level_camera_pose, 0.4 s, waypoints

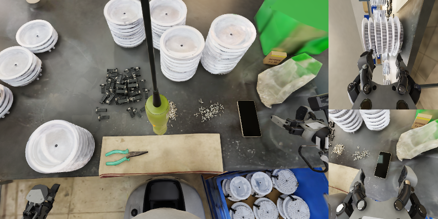R 413 514 159, -25 63 73, 96 9 25, 97. L -399 609 -79, 25 9 97, -2 100 -8, 59. Camera 693, 0 95 32, 100 0 0
R603629290475563573596509525097 L400652230525509597498600492059

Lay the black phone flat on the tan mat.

R598646296489592538599507512096 L400652230525508597498600492060
